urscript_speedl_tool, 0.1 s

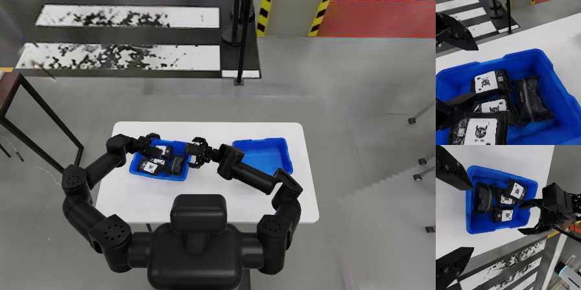R -119 1196 641, -58 69 44, 19 -40 89, 104. L -315 1279 724, 26 85 46, -35 53 -77, 84. Camera 1411, 2 87 50, 100 -2 0

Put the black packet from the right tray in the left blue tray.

speedl(in_tool([0.000, 0.000, 0.000, 0.00, 0.00, 0.00]), a=5) # right
rq_move(0) # right
speedl(in_tool([0.018, -0.004, -0.041, -0.03, 0.03, 0.01]), a=5) # left
rq_move(48) # left
